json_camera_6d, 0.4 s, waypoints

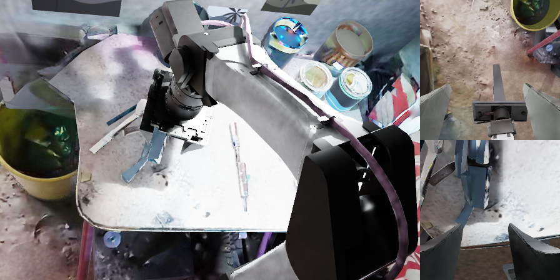R -70 1 705, -26 26 93, 95 27 19, 54. L -398 -102 369, -31 -8 95, 95 1 31, 87. Camera 711, 28 -39 -88
{"right": {"position": [-0.070, 0.001, 0.705], "rotation": [0.200, -0.927, 0.318, 0.946, 0.268, 0.185], "gripper": 0.054}, "left": {"position": [-0.398, -0.102, 0.369], "rotation": [0.030, -0.997, -0.074, 0.950, 0.006, 0.314], "gripper": 0.087}}

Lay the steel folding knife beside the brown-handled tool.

{"right": {"position": [-0.095, 0.010, 0.758], "rotation": [0.290, -0.915, 0.281, 0.932, 0.336, 0.133], "gripper": 0.055}, "left": {"position": [-0.398, -0.102, 0.369], "rotation": [0.031, -0.997, -0.075, 0.950, 0.006, 0.313], "gripper": 0.087}}
